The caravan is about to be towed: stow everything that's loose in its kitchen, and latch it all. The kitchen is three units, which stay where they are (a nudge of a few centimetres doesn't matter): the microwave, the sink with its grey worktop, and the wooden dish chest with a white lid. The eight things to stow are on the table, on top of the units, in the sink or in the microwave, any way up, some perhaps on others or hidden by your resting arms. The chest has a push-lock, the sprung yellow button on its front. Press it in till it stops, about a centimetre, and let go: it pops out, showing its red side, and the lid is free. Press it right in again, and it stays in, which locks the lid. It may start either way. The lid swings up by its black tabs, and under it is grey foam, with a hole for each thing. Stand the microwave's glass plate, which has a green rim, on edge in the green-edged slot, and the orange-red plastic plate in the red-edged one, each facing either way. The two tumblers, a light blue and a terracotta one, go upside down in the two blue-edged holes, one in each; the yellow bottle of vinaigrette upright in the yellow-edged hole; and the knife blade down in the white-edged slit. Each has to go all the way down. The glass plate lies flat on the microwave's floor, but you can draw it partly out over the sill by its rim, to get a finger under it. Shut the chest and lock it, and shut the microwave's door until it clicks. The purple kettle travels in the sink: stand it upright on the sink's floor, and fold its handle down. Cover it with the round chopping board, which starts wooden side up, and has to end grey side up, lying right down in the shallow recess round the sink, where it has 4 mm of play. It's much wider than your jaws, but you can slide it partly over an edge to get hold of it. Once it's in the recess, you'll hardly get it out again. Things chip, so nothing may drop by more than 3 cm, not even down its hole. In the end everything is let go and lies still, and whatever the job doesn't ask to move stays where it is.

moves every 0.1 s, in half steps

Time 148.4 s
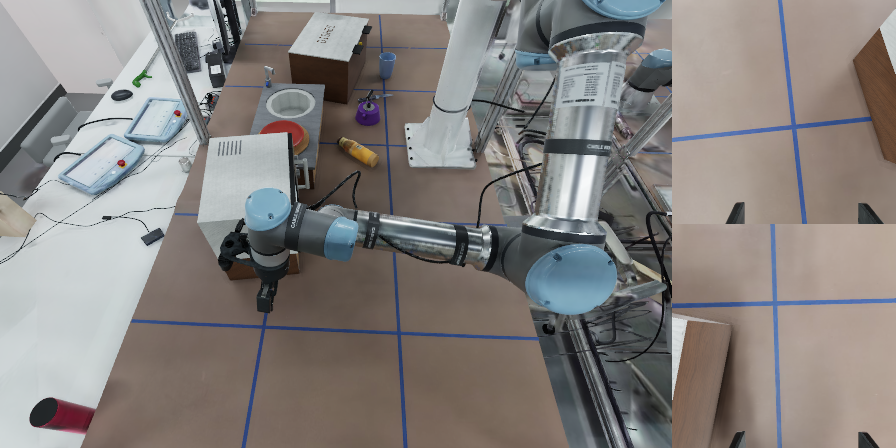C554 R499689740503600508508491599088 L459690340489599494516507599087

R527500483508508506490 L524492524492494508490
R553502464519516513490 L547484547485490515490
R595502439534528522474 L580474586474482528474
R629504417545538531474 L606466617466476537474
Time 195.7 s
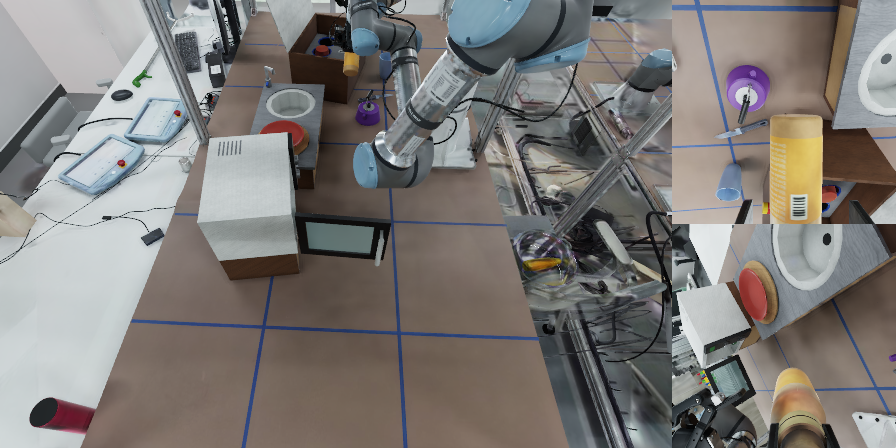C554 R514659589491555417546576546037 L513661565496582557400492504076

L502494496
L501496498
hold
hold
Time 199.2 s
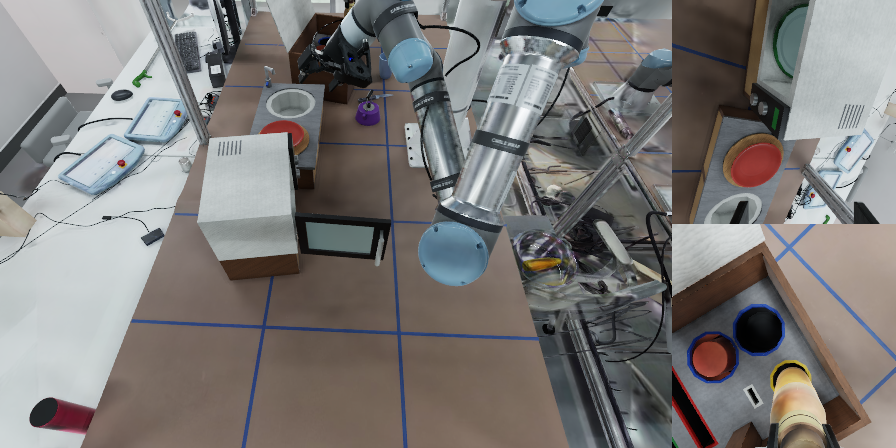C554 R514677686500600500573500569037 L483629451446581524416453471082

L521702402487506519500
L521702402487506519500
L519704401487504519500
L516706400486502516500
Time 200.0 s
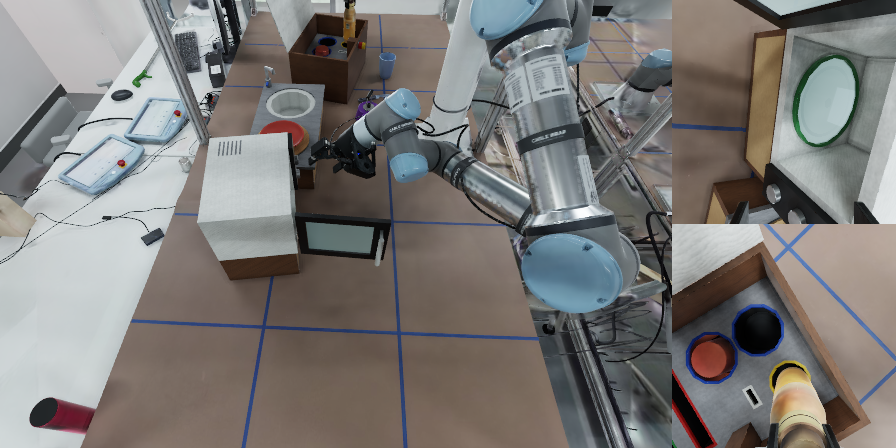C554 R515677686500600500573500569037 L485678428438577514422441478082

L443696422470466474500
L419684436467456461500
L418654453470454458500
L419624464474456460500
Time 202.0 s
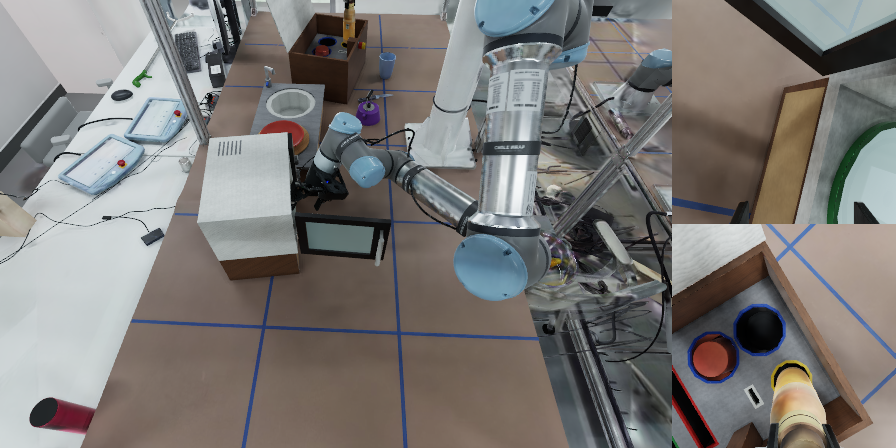C554 R514678686500600500573501569037 L471709417458589484417455466082

R502520501
R502522501
R502522501
R502522501
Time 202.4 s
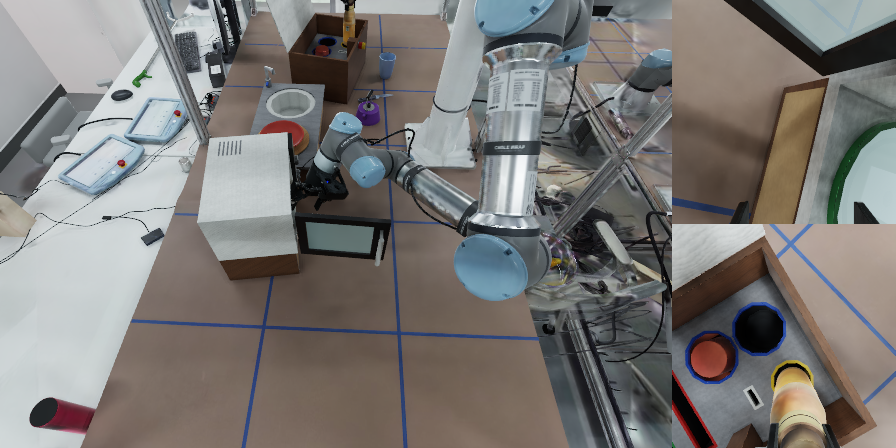C554 R514680686500600499573501569037 L471709417458589484417455466082

R501522503
R501518503
R501512503
R501508503
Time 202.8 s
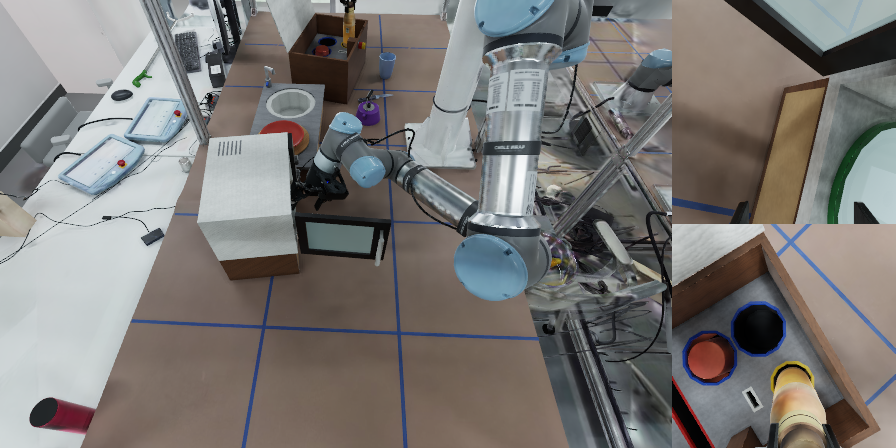C554 R514682686500600499573501569037 L471709417458589484417455466082

R501506503
R501504503
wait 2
R500510500 L483514499
R500520500 L464526497
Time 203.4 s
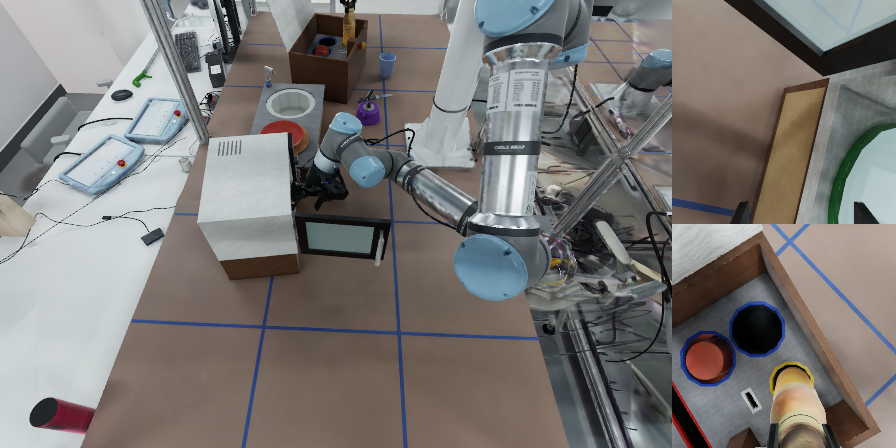C554 R514683686500600500573500569037 L471710417459589483417455466082

R499536497 L456534496
R497550497 L454536495
R497568497 L463534495
R497582497 L473530497
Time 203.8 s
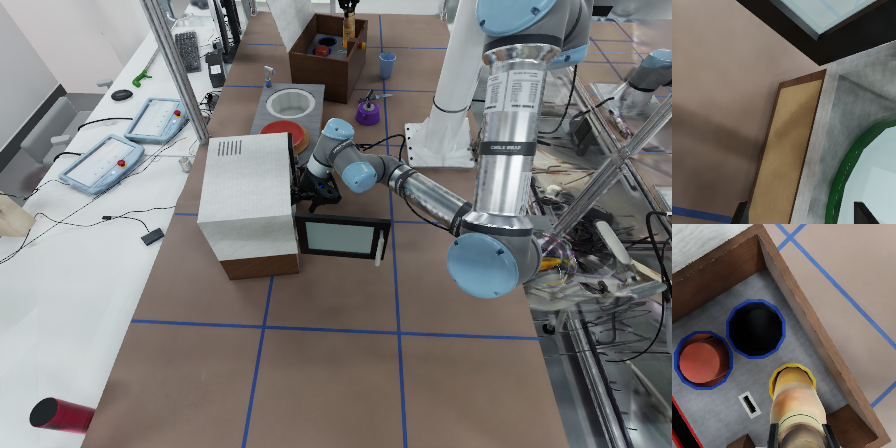C554 R514688686500600500573500569037 L466714417459590483417455466082

R499594497 L482528496
R498602499 L490526498
R500592500 L494520499
R500580500 L497514501
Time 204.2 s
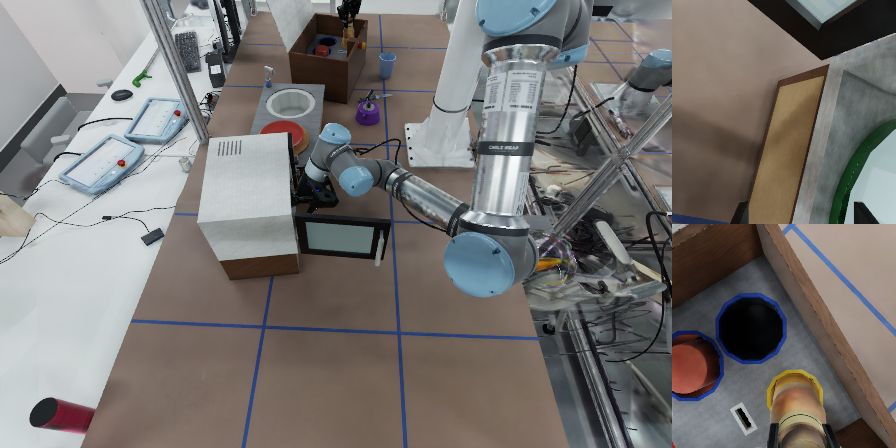C554 R514700685500600500573500569037 L464717416459590483417455466082

R500562500 L512508503
R501550498 L524504504
R501532498 L537502505
R501520498 L548500506
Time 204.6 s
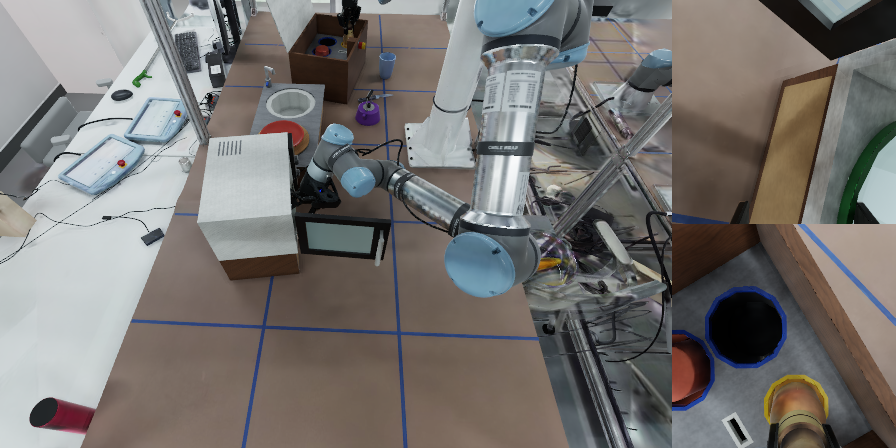C554 R514706685500600500573500569037 L467718417458589484417455466082

R500510500500500500515 L555500505
R500504500500500500515 L559500504
R500502500500500500515 L561500505499500497500
R500500500500500500515 L563500506
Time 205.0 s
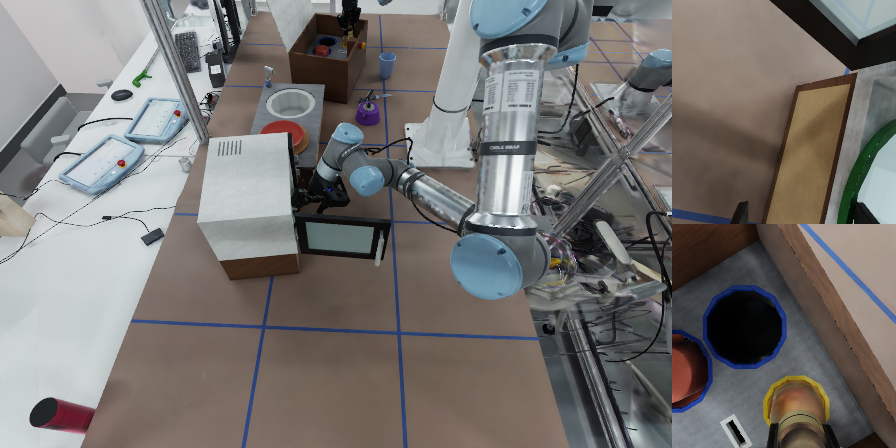C554 R514707685500600500573500569045 L473718418458589484417455466083

R500500500500500500514 L565500507501500494500
L565500507502500495500
L550500505
L536500503
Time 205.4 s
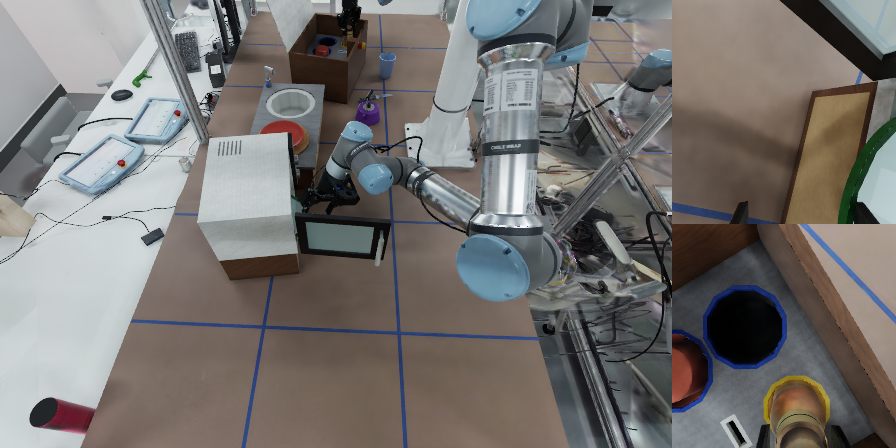C554 R514707685500600500573500569052 L480718419460590484416457466083

L522500501
L511500500
L504500500
hold
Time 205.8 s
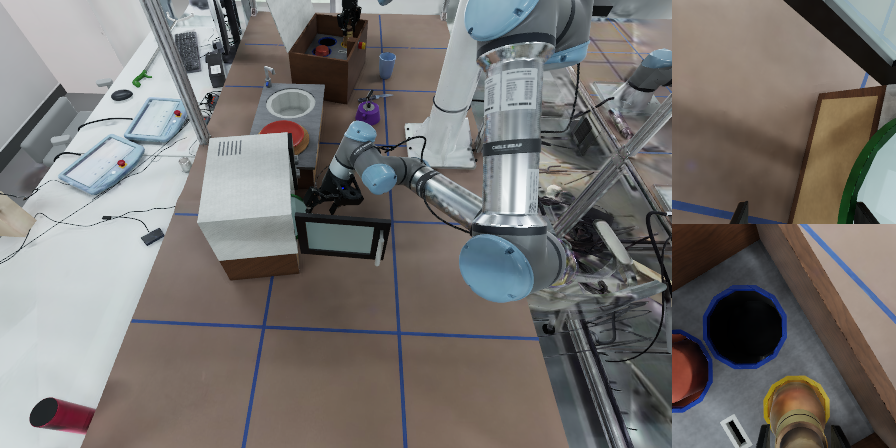C554 R514707685500600500573500569052 L483718419461591485416458466082

hold
L496500498
L496500498
L496500498
L496500498
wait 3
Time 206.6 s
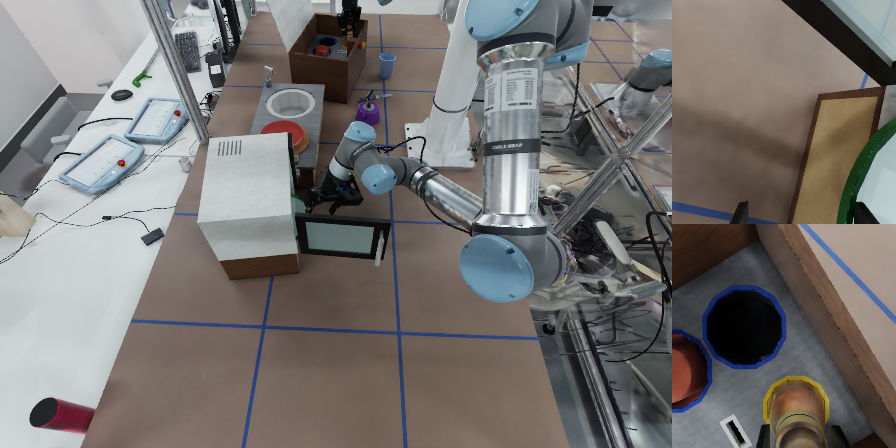C554 R514707685500600500573500569052 L482718418461591485416458466082

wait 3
R500466500 L496494500493498510500
R500434500 L488488501488498523500
R500392500 L486482502485498535492
R499362497 L483478503481498544492
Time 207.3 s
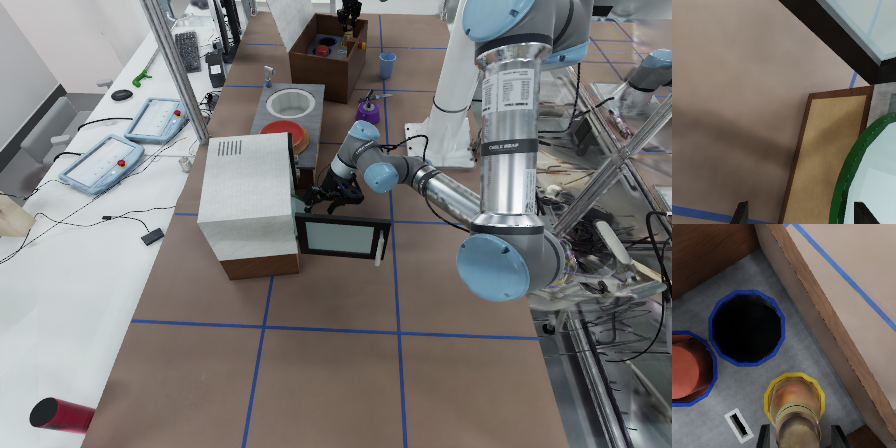C554 R514701686500600500573500569052 L481717419454587481420450467082

R490372449507478505500 L482478501478498549486
R483390401515458511500 L479480502477498551486
R475426349524434515491 L478484501476498555483
R469456313531418520491 L477486503475496557485
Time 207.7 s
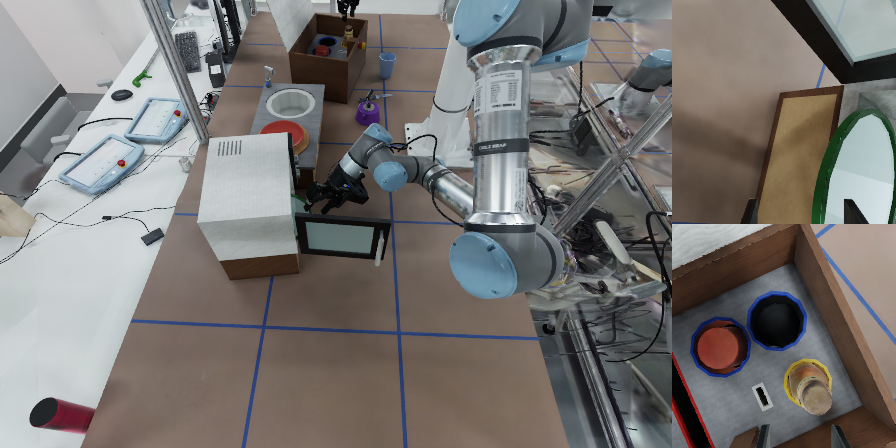C554 R512687676496600505562498578052 L478714419437573472433431472069

R466478290532408521485 L477488503473496560482
R464490279534402522485 L476490505473496562483
R463496272535400524486 L477490507473498562482
R465498268535400524489 L477492507473498562484
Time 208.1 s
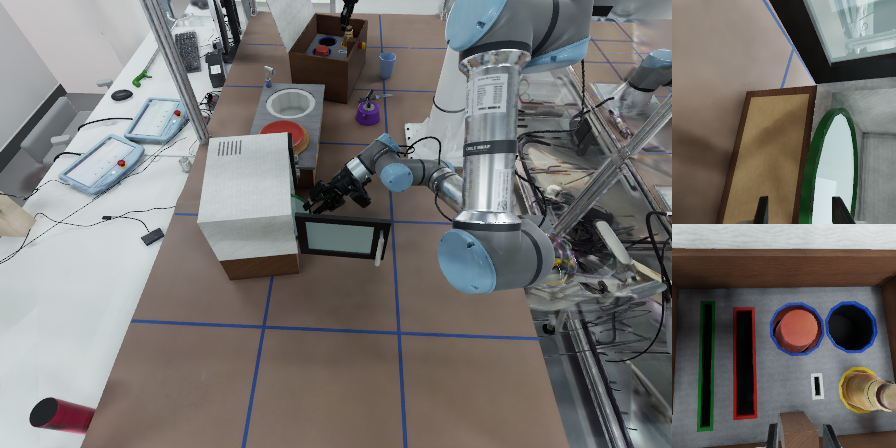C554 R507686651483597515527490596038 L475713418422551463453414479052

R464500265535398524487 L477492507473498562482
R463500263535398524489 L477492507473498562484
R460504264535398524488 L479492508473500560483
R458506263537398525489 L479492508473500560485
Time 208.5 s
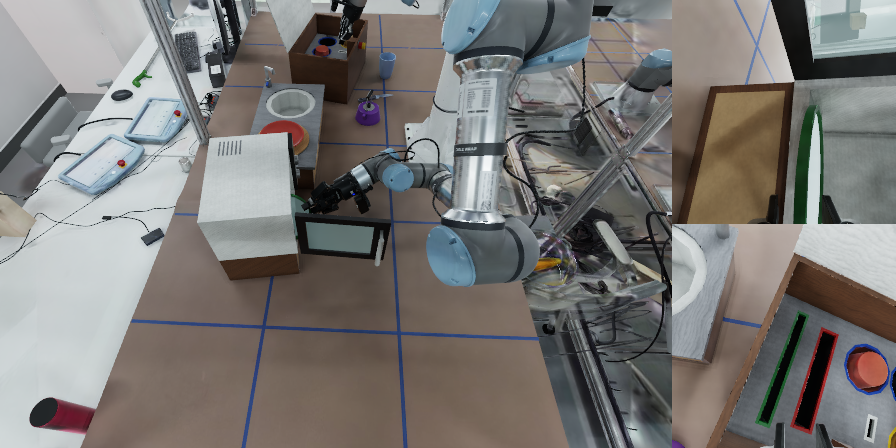C554 R502686623466592519487476596027 L472712418413524457478403490036

R455512266537398525490 L483494510476500550487
R452516267539398526492 L485496509479500543489
R448522267538398528495 L490498509485502528495
R443526267538396528500 L495498507492502518500
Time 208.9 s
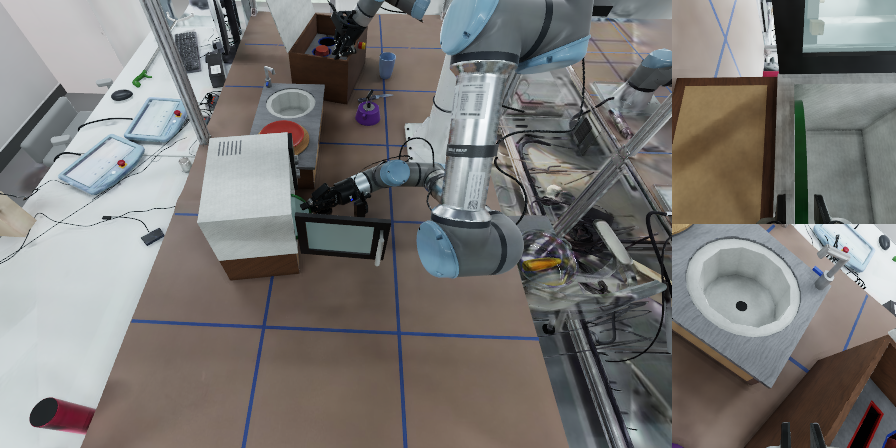C554 R496688595449585514453458578019 L470711419411504455497400498025

R441532268537396530500 L498500505496502509475
R437536271537396530500 L500500504498500504475
R434542272535396531500 L501502503499500502476
R431544275535398531500
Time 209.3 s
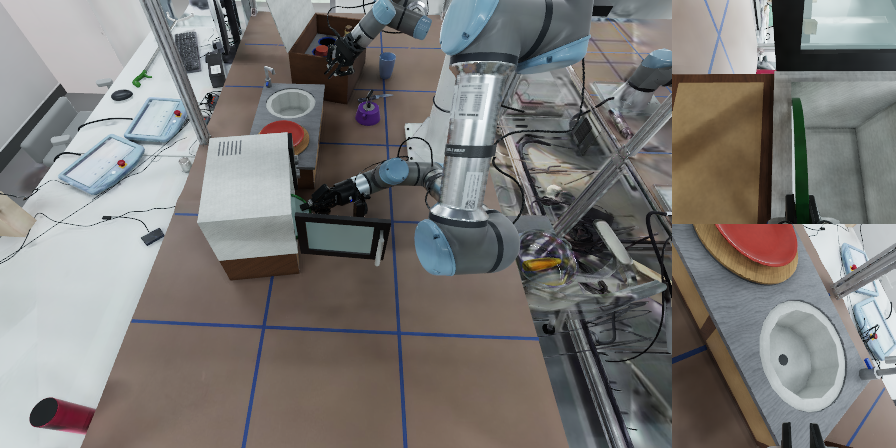C554 R488692568436577501431442544018 L470711419410501456500400500011

R428548276535398531500 L502502501500500500488
R428548276536398531500 L502502501500500500490
R430548283535400531500 L500500500500500500490
R433546291535402531500 L500500500500500500490
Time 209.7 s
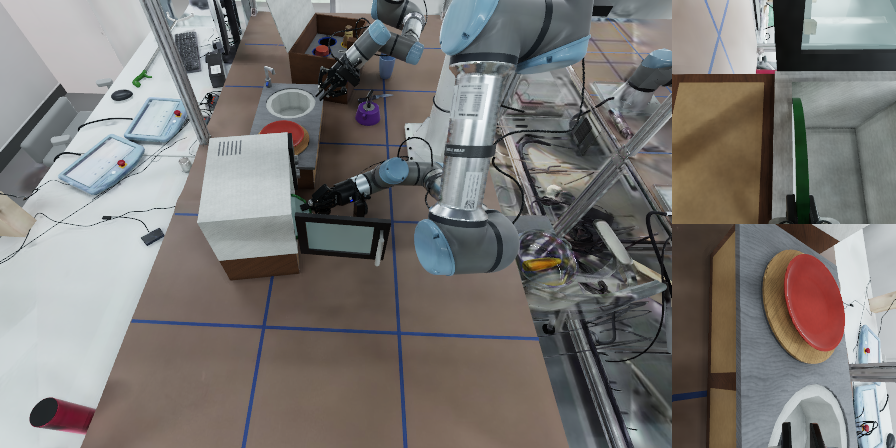C554 R479698541430569483429430504018 L470711420410500456500400500010

R444540320528416526500
R451532349523428523500
R465520397515452515500
R479512434510470511500
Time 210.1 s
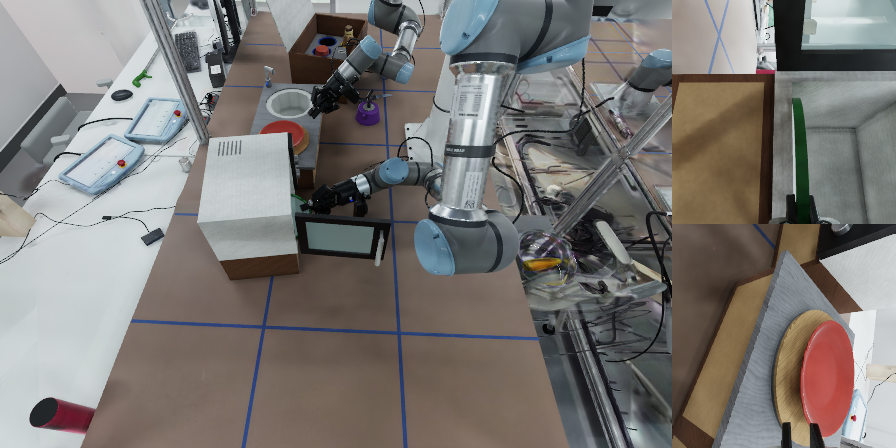C554 R473703522431565468439424476018 L470711420410500456500400500010

R488506464506484507500
R493502482503492503500
R496500489
R498498495
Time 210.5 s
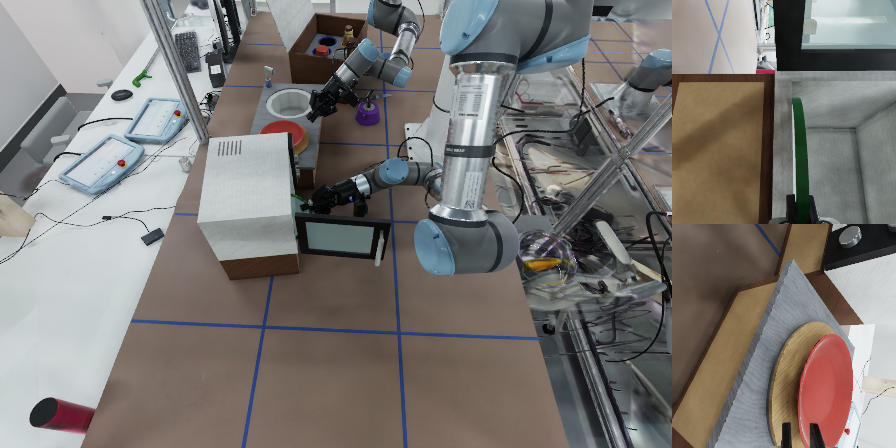C554 R472704519432565466442424471018 L470711420410500456500400500010

R499498497
hold
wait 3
R485512494
R471526487
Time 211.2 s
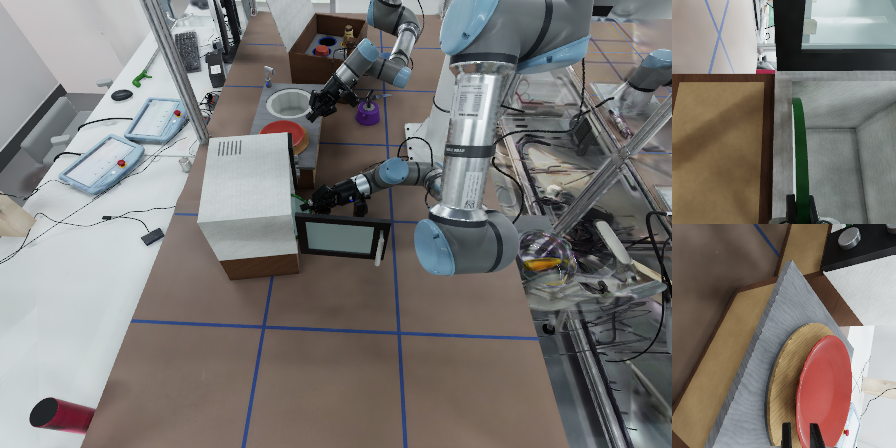C554 R472704519432565466442424471018 L470711420410500456500400500010

R459536480
R451544476
R451544476
R453544477
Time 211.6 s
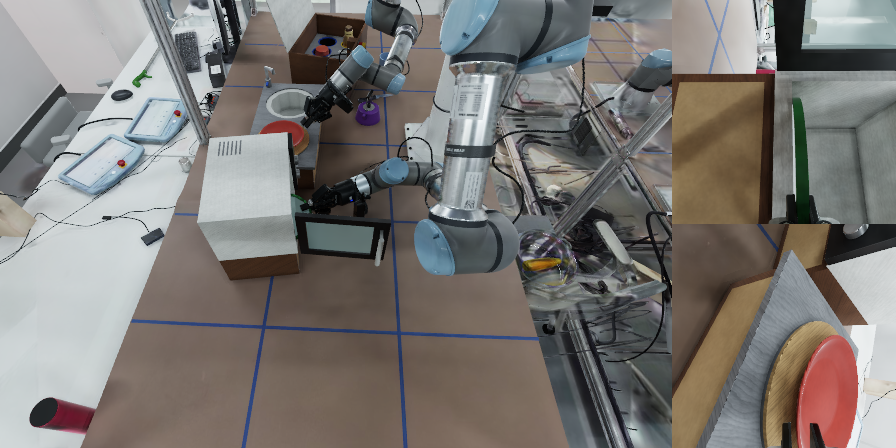C554 R467708516432565466442424471018 L470711420410500456500400500010

R466532483
R477522488
R488512493
R493506497
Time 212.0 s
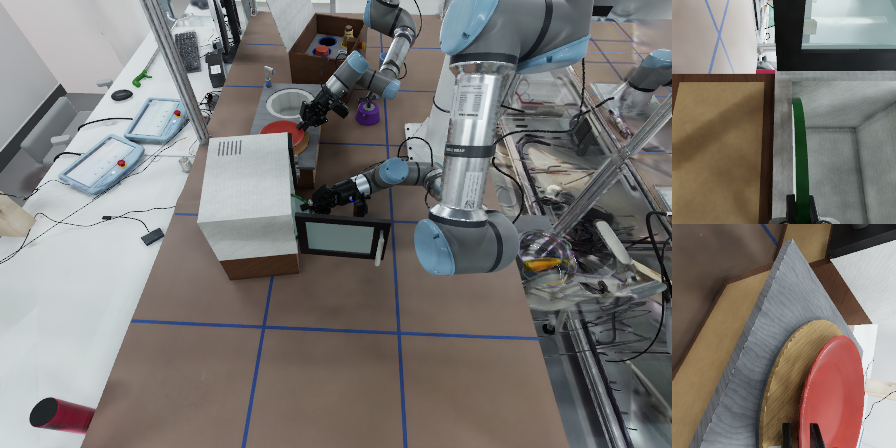C554 R463712515432565466442424471018 L470711420410500456500400500010

R496504498
hold
hold
hold
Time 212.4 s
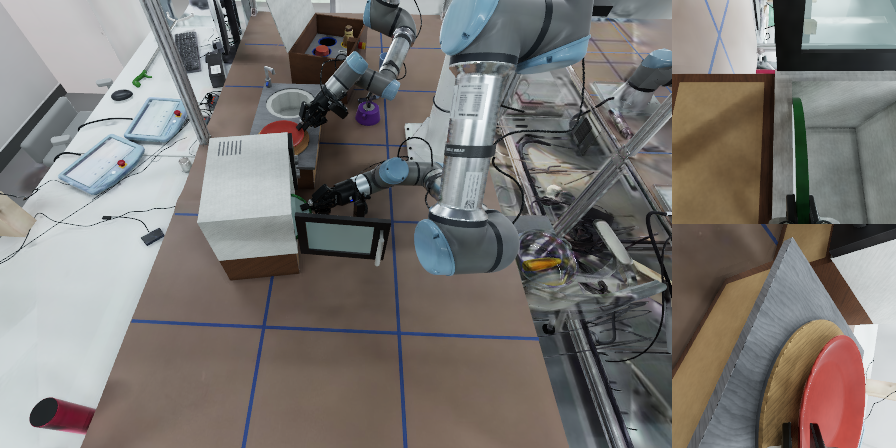C554 R463712514432565466442424471018 L470711420410500456500400500010

R500500500500500500482
R502500501500500500482
R502500501500500500482
R502498501
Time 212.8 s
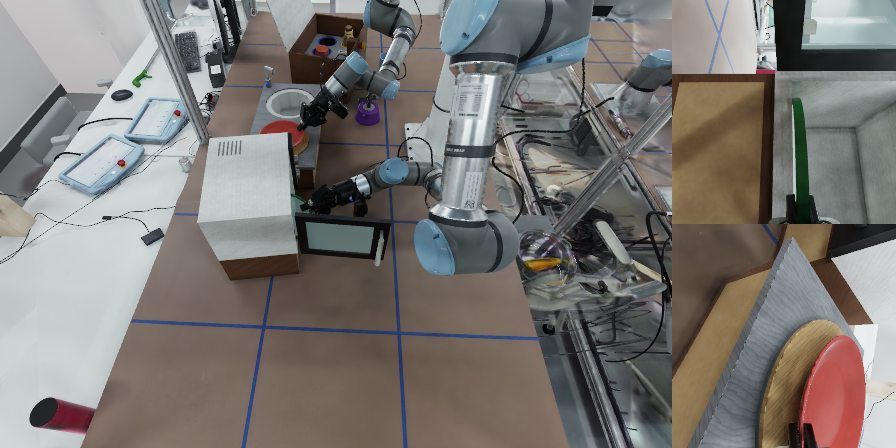C554 R463712514432565466442424471007 L470711420410500456500400500010

R502500501500500500493
R502500501500500500495
R502502501500500500495
R500502500500500500495
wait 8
R500478500
R500454500
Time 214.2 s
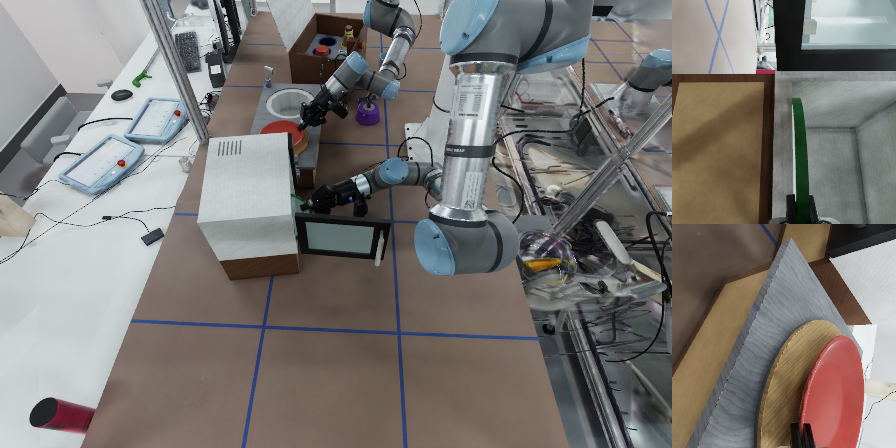C554 R463711514432564466442424471005 L470711420410500456500400500010

R505422509495504498495
R507394518489506495495
R528380556472518483495
R549374592456528472496
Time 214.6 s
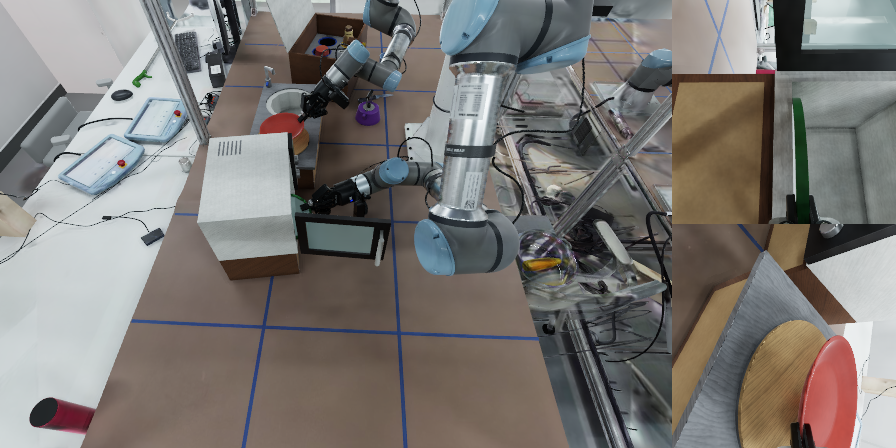C554 R465701517433565465439424476005 L470711420410500456500400500010

R566374628440540458496
R579372653430548451496
R579376673425554447496
R575380686424558445496
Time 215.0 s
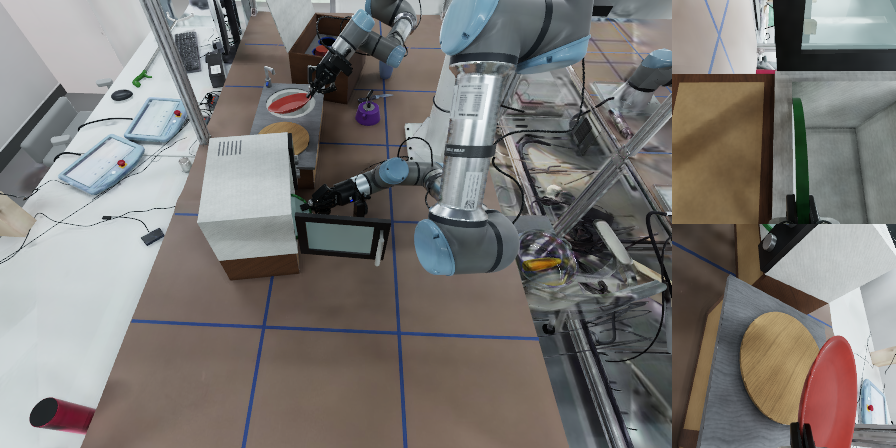C554 R473687534438567459424435509005 L470711420410500456500400500010

R566386697428560444496
R558390705431562443496
R549396712435562445496
R541402715437564444496
